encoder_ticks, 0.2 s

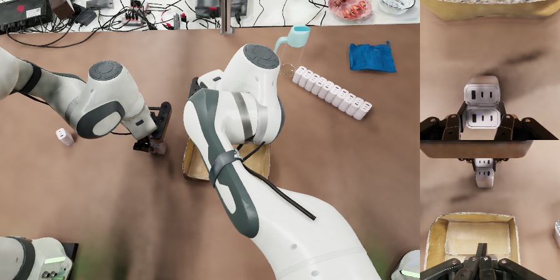R joints 121 73 -83 -108 95 109 -74, 358 57 135, 5 34 -94, 99 -14 0, 0. L joints -22 15 -13 -144 7 159 58, 380 252 43, 0 -3 -100, -99 14 0, 44. Camera 7 0 782, 46 7 -89, 4 -100 -5
3425,2878,1102,814,3129,3284,1208,0,1802,2219,1899,412,2130,3856,2705,44

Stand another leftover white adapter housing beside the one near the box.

3425,2878,1102,814,3129,3284,1208,0,1805,2219,1893,412,2120,3858,2707,10
